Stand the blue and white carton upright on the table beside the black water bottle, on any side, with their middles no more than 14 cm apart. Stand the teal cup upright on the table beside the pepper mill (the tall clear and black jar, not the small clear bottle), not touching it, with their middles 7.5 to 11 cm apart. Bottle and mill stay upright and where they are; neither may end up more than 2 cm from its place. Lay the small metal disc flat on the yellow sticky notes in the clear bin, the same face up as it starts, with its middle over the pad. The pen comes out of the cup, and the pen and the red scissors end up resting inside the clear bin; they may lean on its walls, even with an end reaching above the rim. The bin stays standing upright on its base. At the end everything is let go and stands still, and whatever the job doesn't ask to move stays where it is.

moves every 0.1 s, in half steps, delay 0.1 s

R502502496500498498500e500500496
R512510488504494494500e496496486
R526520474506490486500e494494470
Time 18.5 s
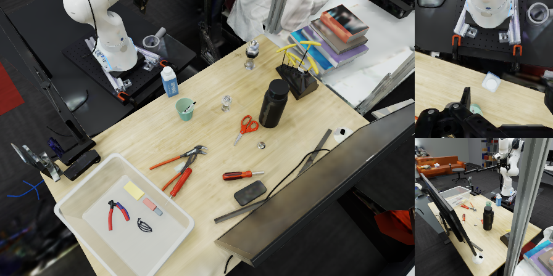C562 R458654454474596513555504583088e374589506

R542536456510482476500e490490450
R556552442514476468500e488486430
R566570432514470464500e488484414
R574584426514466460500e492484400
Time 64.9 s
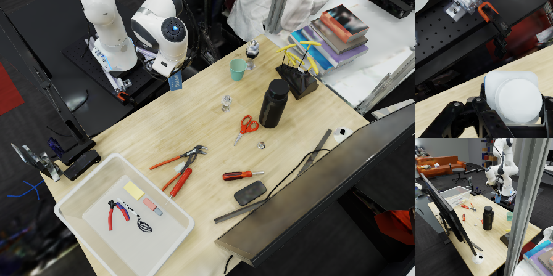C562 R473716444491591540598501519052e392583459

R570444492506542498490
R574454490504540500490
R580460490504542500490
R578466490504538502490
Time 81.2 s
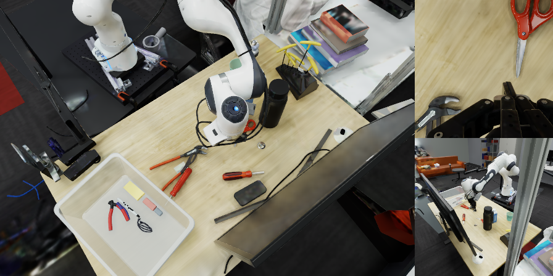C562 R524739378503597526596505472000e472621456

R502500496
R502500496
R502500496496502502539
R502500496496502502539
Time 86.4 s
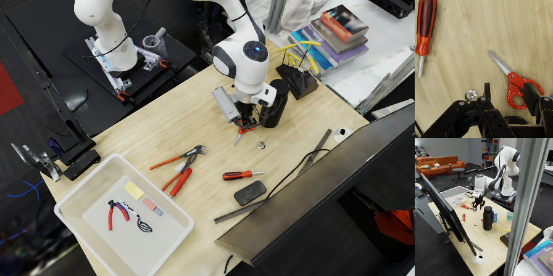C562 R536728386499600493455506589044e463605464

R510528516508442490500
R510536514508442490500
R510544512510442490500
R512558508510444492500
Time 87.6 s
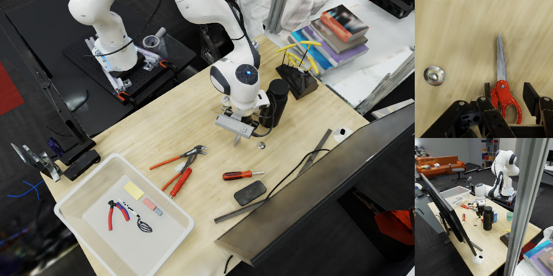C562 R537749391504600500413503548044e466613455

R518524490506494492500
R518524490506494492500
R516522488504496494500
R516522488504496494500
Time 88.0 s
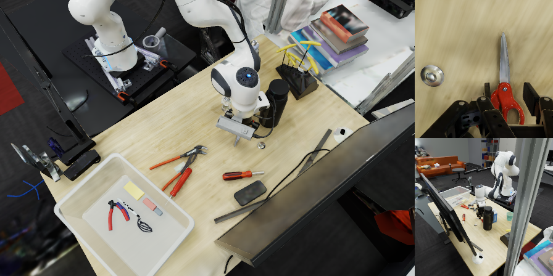C562 R538753392504600501411503546044e467615454

R516518490504498494500
R516514490504498494500
R514508490504498494500
R514504490504498492500
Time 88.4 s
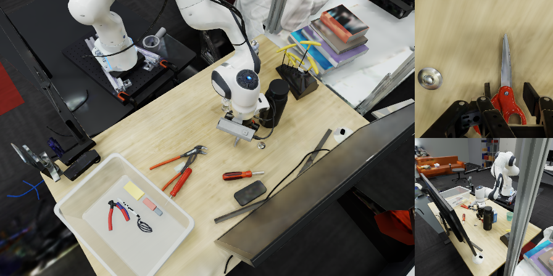C562 R538755392504600501411503546044e468616453

R514502490504498492500
R514502492506498492500
R510504492504500496500
R506504494
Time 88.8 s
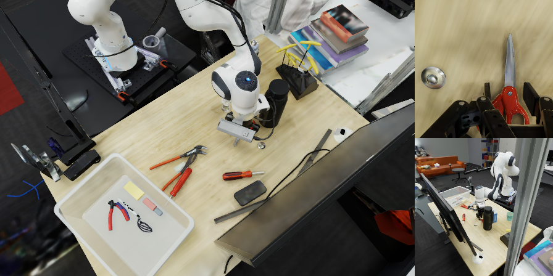C562 R539755390506600502411505545044e468617452

R504502498
R502502504
R500500506
R498498504
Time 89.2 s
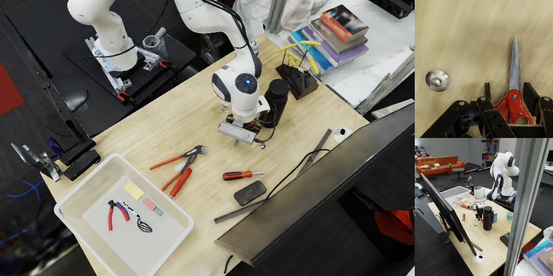C562 R540755390507600502411505546044e468617451

R498498502
R496498502
R496498502
R496498502
R496498502
hold
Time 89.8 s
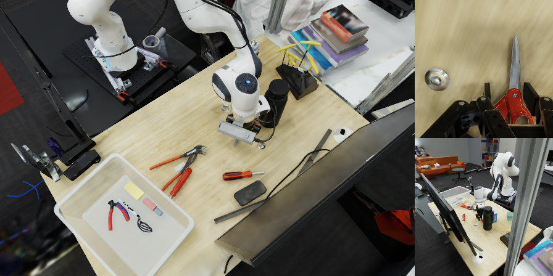C562 R540755390507600503411505545044e468618451

hold
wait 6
R496500506500506500500
R494506510500512500500
R490512514500518500500
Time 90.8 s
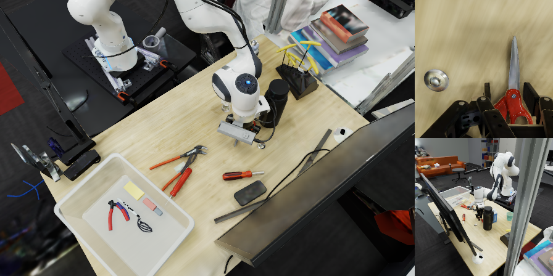C562 R540755390507600503412505546044e468618452

R490518512500516500500
R490522510498512500500
R492522504498508500500
R494522500496506498500
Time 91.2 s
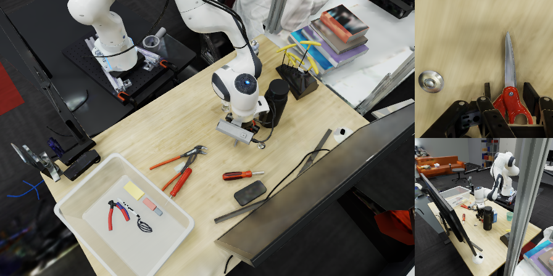C562 R539757392506600504414503551044e468618452

R496520498496506498500
R498518498496506498500
R500518496494504498460
R500518496494504498460
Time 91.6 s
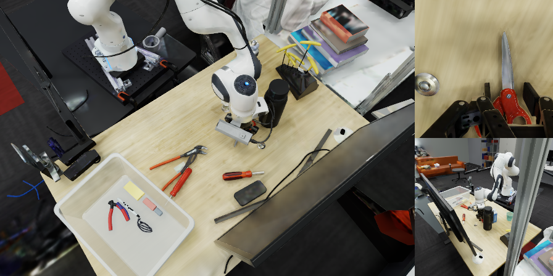C562 R538758392506600505414503551041e469618452

R500514496494504498460
R500516496494504498469
R500510496494504496479
R502510496494504496483
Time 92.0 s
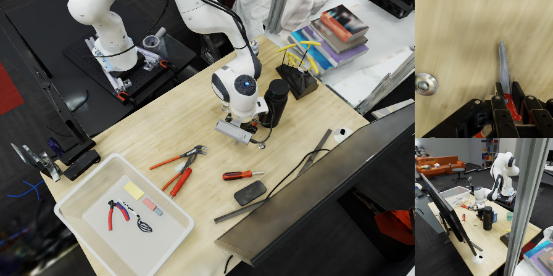C562 R538757393506600505414502551017e469618452

R500510494494504496483
R500510494494504498483
R500510494492504498490
R500510494492504498490
R500510494494504498490e506510498
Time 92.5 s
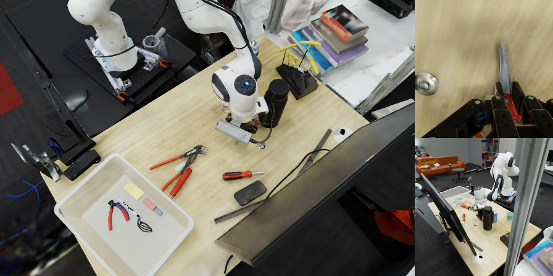C562 R538757392506600505414503552017e469618452

R498510496494502498490e504510496
R498510496496502498490
R498512498
R496510500e504510494
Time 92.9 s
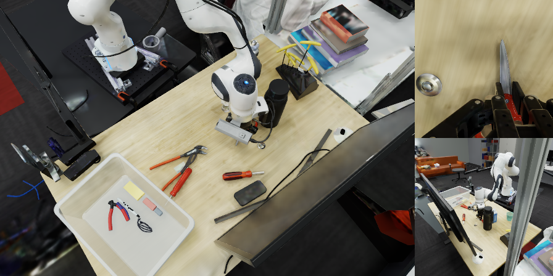C562 R539757392507600503415504552017e469618453

R496510500
R500500500
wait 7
R498492502
R498482502
R498472502
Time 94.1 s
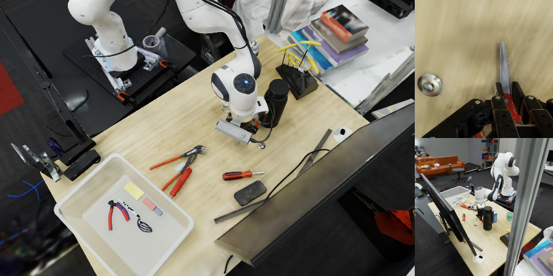C562 R539757392507600503415505553017e469618453

R498460502
R496452502
R494446504
R490456506
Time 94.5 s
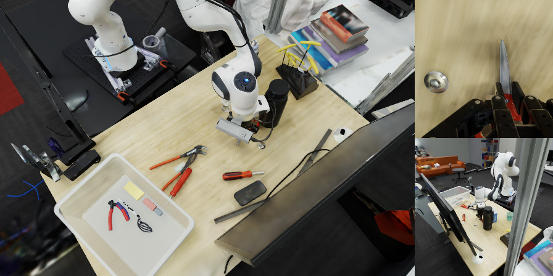C562 R540754391509600501415507553017e468617453

R488466508504498504490
R486476508504496506490
R486482508504496506490
R486484508506498506490
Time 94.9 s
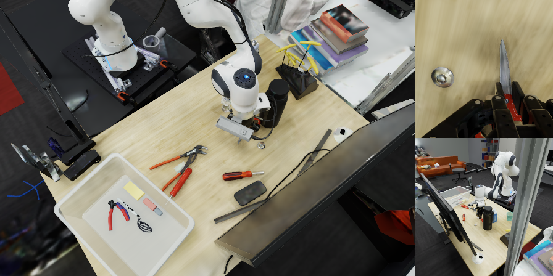C562 R541752391509600501415507553017e467615454

R486484508506498506490
R490484508504498504490
R494486504
R496490504
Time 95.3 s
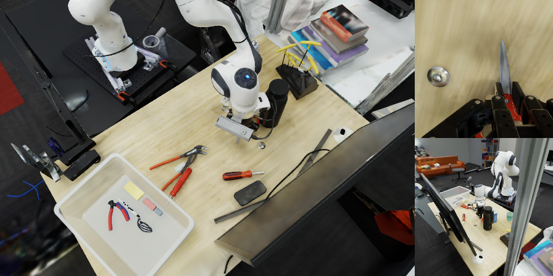C562 R539750391507600503415505552017e467614454

R498498502
hold
hold
hold
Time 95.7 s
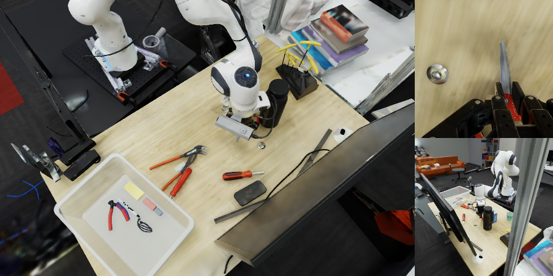C562 R539749392507600503415504552017e466613454

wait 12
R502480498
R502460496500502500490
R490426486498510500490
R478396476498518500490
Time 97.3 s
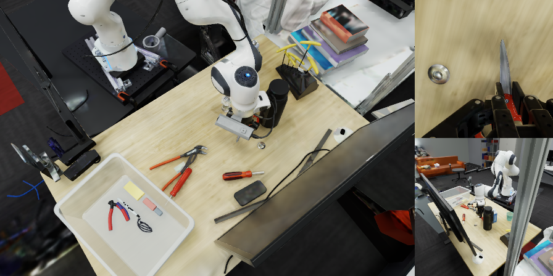C562 R539747391507600502415505553017e465612455

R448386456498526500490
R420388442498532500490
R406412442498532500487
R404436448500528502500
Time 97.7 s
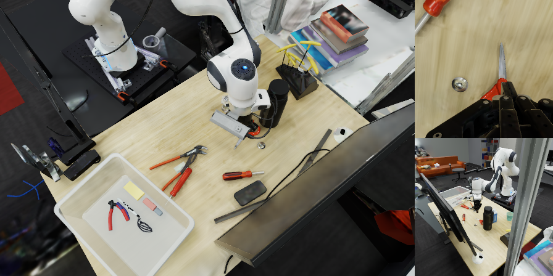C562 R533732379508600497424508564000e460606455

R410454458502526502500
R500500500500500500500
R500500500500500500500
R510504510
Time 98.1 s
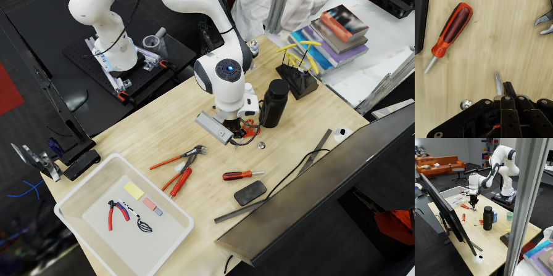C562 R526729374508600495429509570000e457603455

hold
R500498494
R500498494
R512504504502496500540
